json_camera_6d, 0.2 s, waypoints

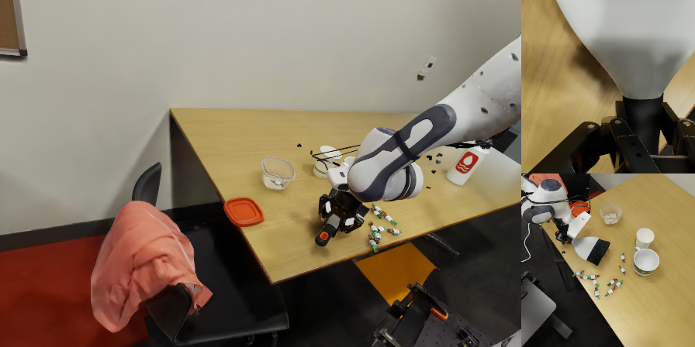R 205 166 956, -30 77 56, 77 54 -33, 36. Camera 666, 28 -78 -56
{"arm": {"position": [0.205, 0.166, 0.956], "rotation": [0.561, -0.333, 0.758, 0.771, 0.543, -0.333], "gripper": 0.036}}

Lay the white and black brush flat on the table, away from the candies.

{"arm": {"position": [0.155, 0.161, 0.899], "rotation": [0.571, -0.328, 0.753, 0.770, 0.533, -0.352], "gripper": 0.000}}
